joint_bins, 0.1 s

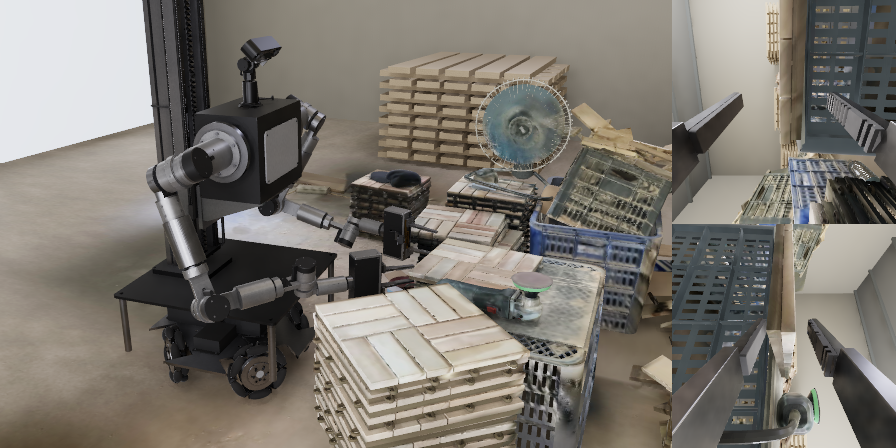R joints 114 -82 -144 -83 -53 11 -12, 535 28 393, 77 64 -1, 1 0 100, 36. L joints -62 -99 93 -103 63 -24 39, 552 276 394, 94 -34 0, 0 -1 -100, 69. Torso joints 125. Base. Camera 901 -1626 1153, -31 89 -34, 94 33 0

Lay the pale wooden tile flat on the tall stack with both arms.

128 127 128 130 127 127 128 100 121 130 129 133 128 130 126 184 128 128 128 128
